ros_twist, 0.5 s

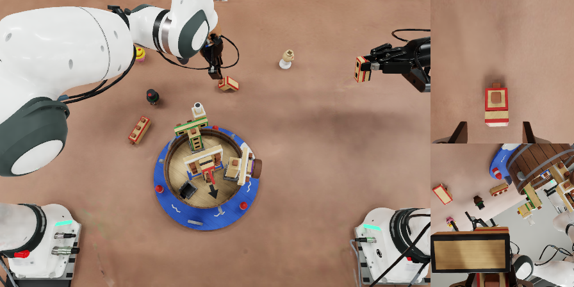R 432 -396 272, -8 97 -23, -87 5 49, 31. L 520 -5 112, 3 -22 -97, 100 -3 4, 55. Camera 0 1 849, 32 1 -95, 1 -100 0

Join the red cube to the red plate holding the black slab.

right_twist: {linear: {x: 0.000, y: 0.000, z: 0.000}, angular: {x: 0.00, y: 0.00, z: 0.00}}
right_gripper: {position: 0.000}
left_twist: {linear: {x: -0.001, y: -0.004, z: -0.017}, angular: {x: 0.00, y: -0.01, z: 0.01}}
left_gripper: {position: 0.056}
